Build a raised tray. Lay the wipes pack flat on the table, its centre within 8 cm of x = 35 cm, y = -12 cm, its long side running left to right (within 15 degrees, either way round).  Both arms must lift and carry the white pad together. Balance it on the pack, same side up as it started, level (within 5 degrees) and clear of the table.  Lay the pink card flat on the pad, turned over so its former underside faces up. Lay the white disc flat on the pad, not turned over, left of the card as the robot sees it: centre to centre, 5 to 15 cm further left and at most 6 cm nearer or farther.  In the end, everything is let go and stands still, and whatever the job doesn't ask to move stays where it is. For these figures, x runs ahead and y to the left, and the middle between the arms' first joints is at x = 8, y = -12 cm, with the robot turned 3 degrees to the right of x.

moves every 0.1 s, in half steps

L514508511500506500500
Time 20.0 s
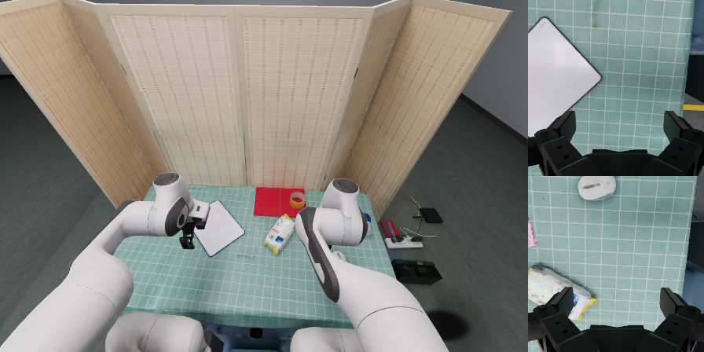C546 R555691348498600501494501400085e549607229 L432692352502600498496498400085e423607235

L529514522500514500500
L549526539500518500500
L566536554500518500500
L575544561497518501500
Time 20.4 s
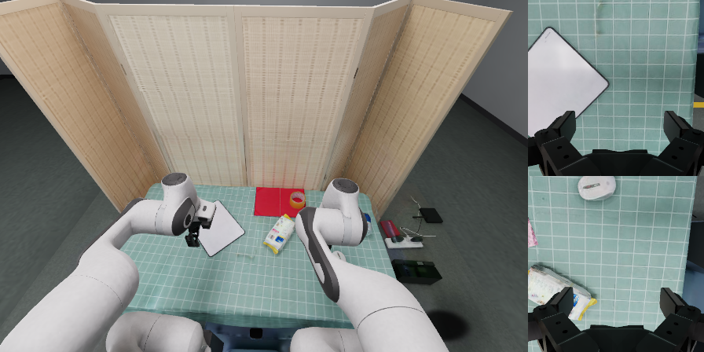C546 R555691348498600501494501400085e549607229 L438695357501600501489501401085e422605240

L561538550496512500500
L561538553496512500500
L564540557497512498500
L574542563497512498500
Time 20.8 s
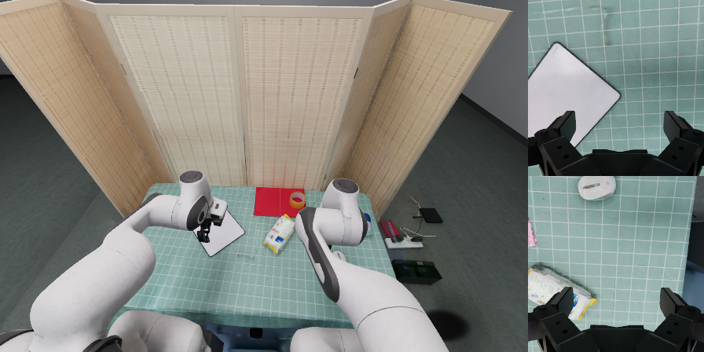C546 R555691348498600501494501400085e549607229 L446699363501600500482501402085e424602250

L562536551497510498500
L566540554497510498500
L569542556497510498500
L575544561497512498500
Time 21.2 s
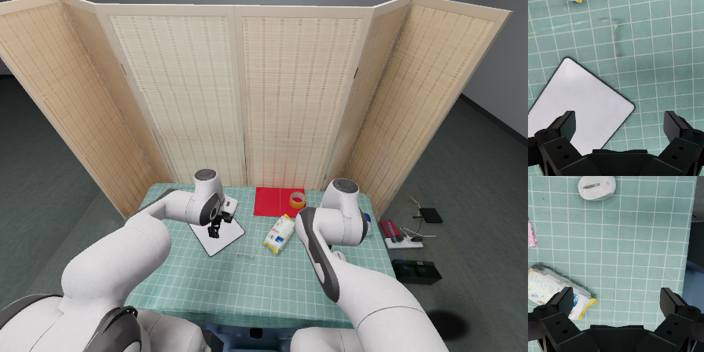C546 R555691348498600501494501400085e549607229 L455704370501600500476501403085e426600261

L563538550497508498500
L566542554497508498500
L569544556497510498500
L577548562497510498500
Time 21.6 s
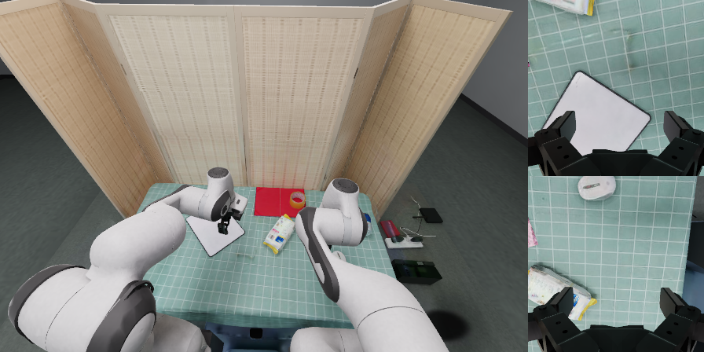C546 R555691348498600501494501400085e549607229 L463708377501600500471501404085e429599271

L565542551497508498500
L566546554497508501500
L568548557497510501500
L572550562499512502500
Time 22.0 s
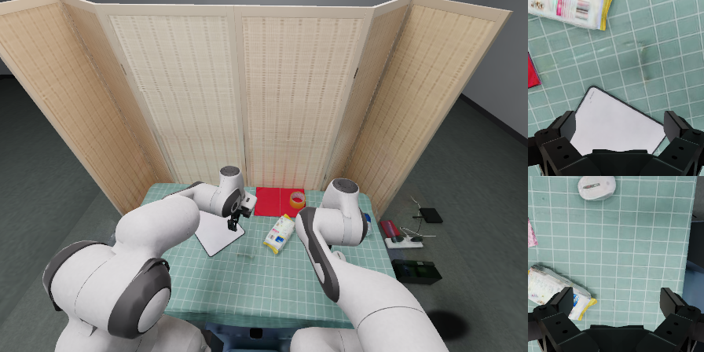C546 R555691348498600501494501400085e549607229 L472713383502600500466500406085e432600282

L559544554499510502500
L559548557499510502500
L562550560499510502500
L568554566501512503500
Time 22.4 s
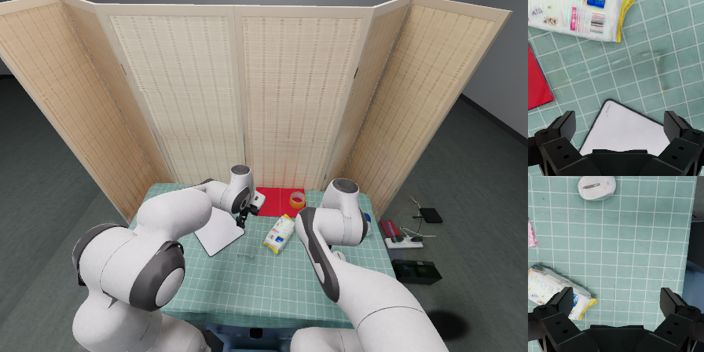C546 R555691348498600501494501400085e549607229 L481718390502600500460500408085e435602292

L558548556501510503500
L559552557499510502500
L563554559499510502500
L569556564501512503500
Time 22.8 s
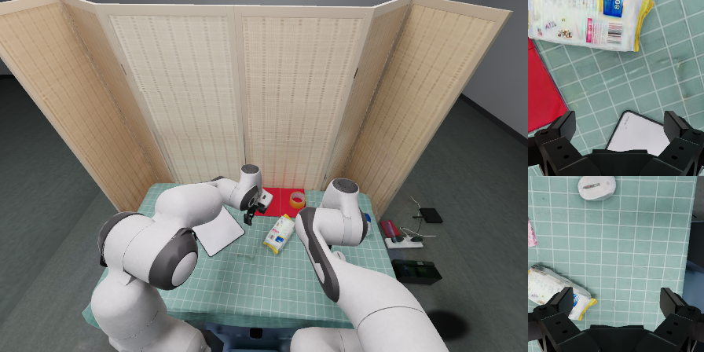C546 R555691348498600501494501400085e549607229 L489723396502600500455500411085e439606302

L558550556501510503500
L562554556501510503500
L563560559501510503500
L566562561501510503500
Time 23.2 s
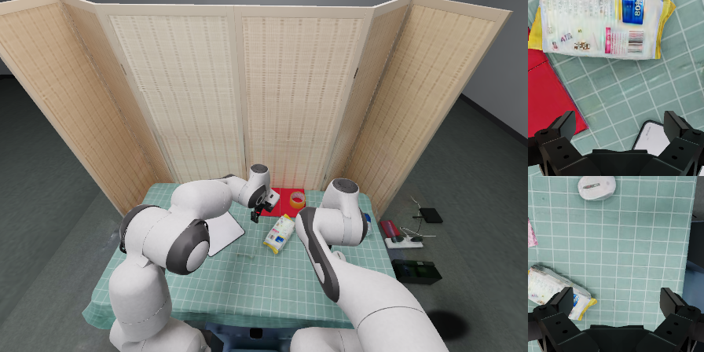C546 R555691348498600501494501400085e549607229 L497729402501600500450500413085e443611311

L559556554501508503500
L552556550499508502500
L543552545501508503500
L537548539501508503500
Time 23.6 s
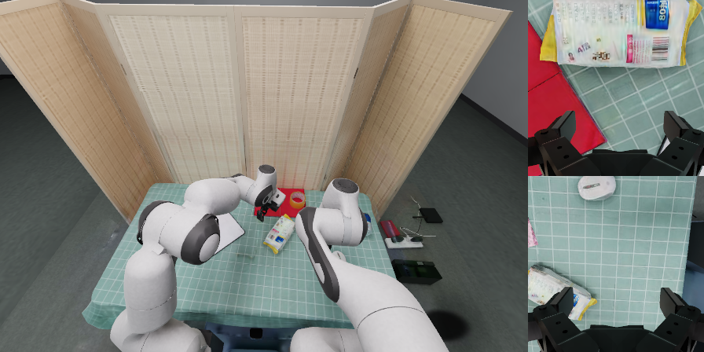C546 R555691348498600501494501400085e549607229 L504735408501600500446500416085e447617318

L533544534501508503500
L529538529499506502500
L524534526499506502500
L515528521
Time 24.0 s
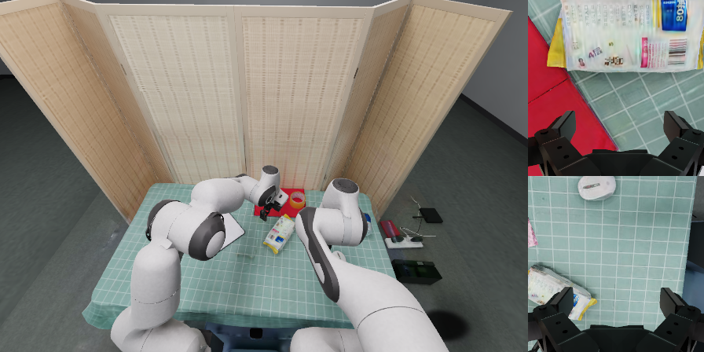C546 R555691348498600501494501400085e549607229 L508738411501600500445500417085e449621322

L513528517
L511528513
L512530512
L510532511
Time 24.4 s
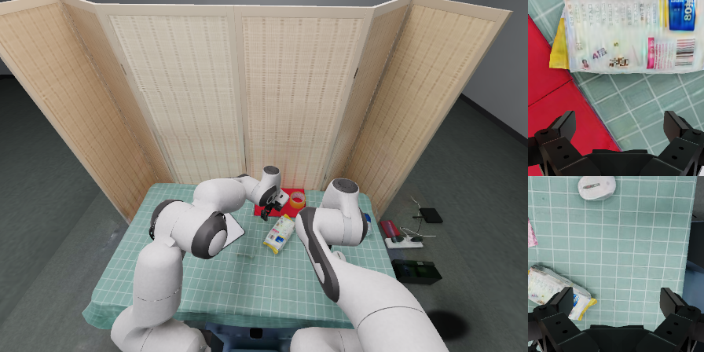C546 R555691348498600501494501400085e549607229 L509740412501600500445500417085e450623324

L508528510
L507524511
L505520510
L505516510
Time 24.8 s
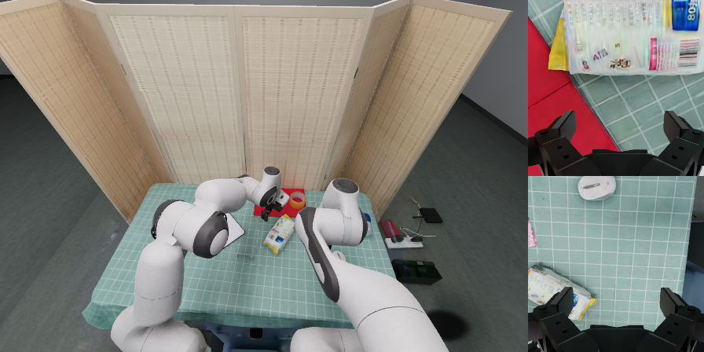C546 R555691348498600501494501400085e549607229 L509742412501600499444500417085e450624325

L505516508
L505514508
L503514507
L504510505
